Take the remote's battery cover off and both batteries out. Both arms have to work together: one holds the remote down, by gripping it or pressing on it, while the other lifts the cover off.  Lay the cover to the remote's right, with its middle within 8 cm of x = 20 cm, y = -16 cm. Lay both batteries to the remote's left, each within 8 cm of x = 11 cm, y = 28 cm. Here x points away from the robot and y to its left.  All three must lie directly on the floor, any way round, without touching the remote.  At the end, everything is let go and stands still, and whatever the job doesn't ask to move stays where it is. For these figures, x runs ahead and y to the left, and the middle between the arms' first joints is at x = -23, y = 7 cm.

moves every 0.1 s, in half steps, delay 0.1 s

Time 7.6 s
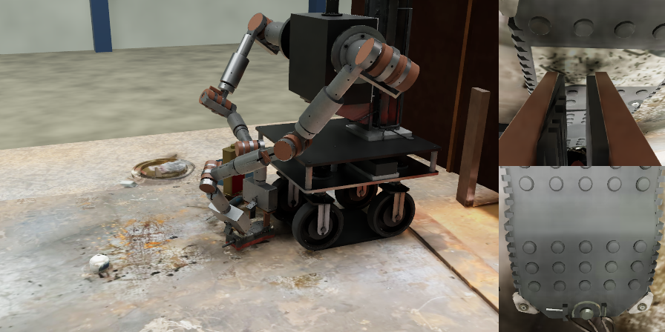C520 R508724710499600501436498577072e476633777 L492727693538579547428493569007e526627635

hold
L500502500e491488504
Le491488506
Le491490504
Le492490501
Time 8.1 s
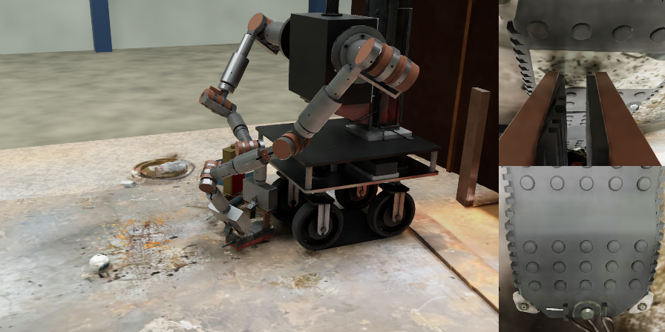C520 R508724710499600501436498577072e476633777 L492727693538580547428493569007e525627635

Le492490501
Le493492503
Le493492503
L500502500e493492503
Le493492503
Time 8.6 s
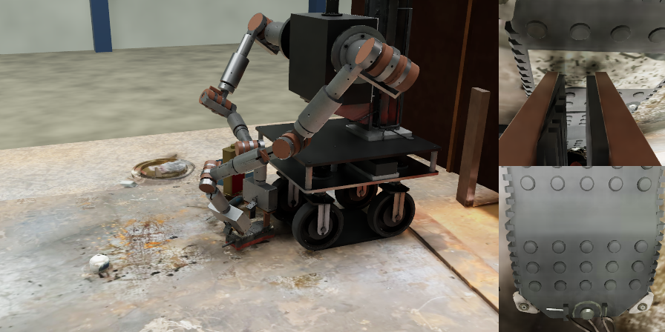C520 R508724710499600501436498577072e476633777 L492727693538580547428493569007e525626635

hold
hold
hold
R500502500500500498500
R500504500
R500508500
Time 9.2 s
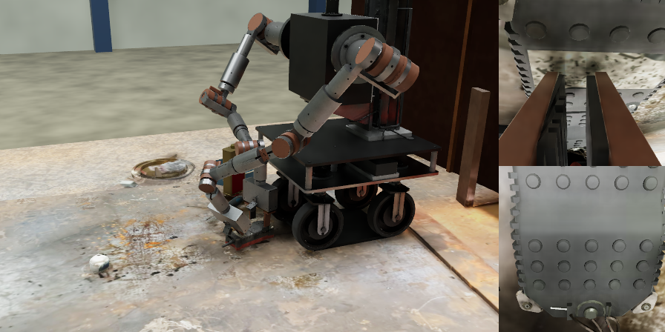C520 R508725710499600501436499577072e476633777 L492727693538580547428493569007e524626635

R500510500
R502510500
R500510500
R500510500
R502512500
